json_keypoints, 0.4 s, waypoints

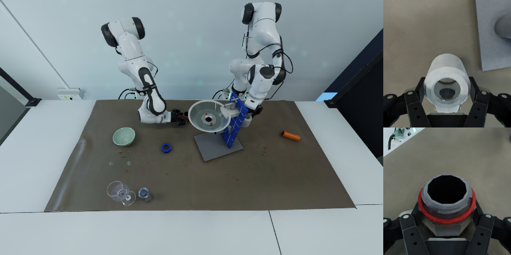R 327 -38 17, -34 84 -42, 93 37 -1, 67. L 418 348 117, -2 3 -100, 12 -99 -3, 67. Camera 1044 -33 878, -59 3 -81, 2 100 2
{"right": {"points": [367.3, -138.7, 67.4, 286.5, -53.6, 17.0, 367.7, -21.6, 16.5]}, "left": {"points": [419.6, 344.1, 237.2, 423.2, 305.1, 115.8, 412.5, 391.0, 118.7]}}

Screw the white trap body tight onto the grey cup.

{"right": {"points": [367.3, -138.5, 67.5, 305.0, -46.2, 17.1, 348.9, -28.8, 16.7]}, "left": {"points": [322.2, 202.9, 264.7, 328.4, 181.1, 144.6, 314.0, 225.2, 144.8]}}
